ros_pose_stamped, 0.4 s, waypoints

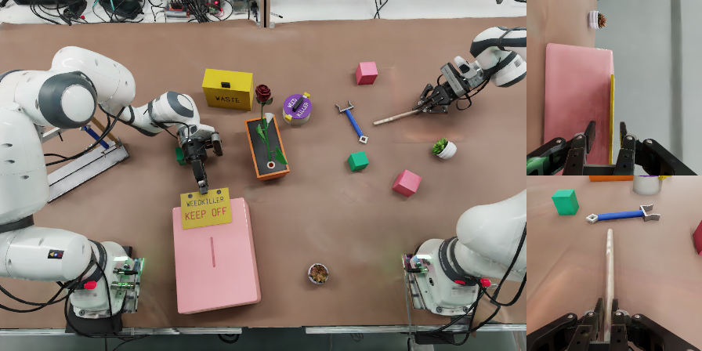R 551 -563 16, -22 68 -70, 96 29 -1, 12. L 209 209 102, -96 -28 0, 1 -2 100, 34. Camera -77 22 1045, 34 0 -94, -1 -100 0
right_pose: {position: {x: 0.5512, y: -0.5632, z: 0.0164}, orientation: {x: -0.550, y: -0.740, z: -0.225, w: 0.314}}
right_gripper: {position: 0.0122}
left_pose: {position: {x: 0.2088, y: 0.2090, z: 0.1023}, orientation: {x: 0.570, y: -0.418, z: -0.430, w: 0.562}}
left_gripper: {position: 0.0338}

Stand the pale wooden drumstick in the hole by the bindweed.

right_pose: {position: {x: 0.5536, y: -0.5626, z: 0.0153}, orientation: {x: -0.550, y: -0.743, z: -0.226, w: 0.309}}
right_gripper: {position: 0.0001}
left_pose: {position: {x: 0.2023, y: 0.2074, z: 0.1063}, orientation: {x: 0.572, y: -0.419, z: -0.415, w: 0.570}}
left_gripper: {position: 0.0341}
